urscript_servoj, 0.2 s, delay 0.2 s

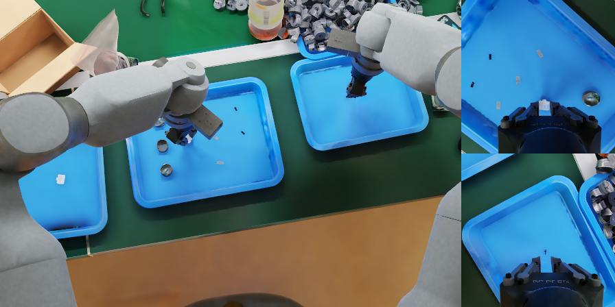R joints -140 -70 46 69 81 -21 -35, 556 -320 47, 4 -2 -100, 92 -40 5, 18. L joints 151 78 -72 -76 -28 7 49, 496 58 19, 0 0 -100, -69 73 1, 19. Camera 90 12 1250, 28 -3 -96, -12 -99 0
servoj([-2.4454, -1.2134, 0.8000, 1.2116, 1.4215, -0.3620, -0.6093]) # right
rq_move(209) # right
servoj([2.6385, 1.3669, -1.2632, -1.3212, -0.4860, 0.1252, 0.8574]) # left
rq_move(207) # left

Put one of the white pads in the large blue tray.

servoj([-2.4551, -1.2167, 0.8001, 1.1991, 1.4215, -0.3620, -0.6138]) # right
rq_move(208) # right
servoj([2.6581, 1.3559, -1.2891, -1.3169, -0.4578, 0.1333, 0.8693]) # left
rq_move(239) # left
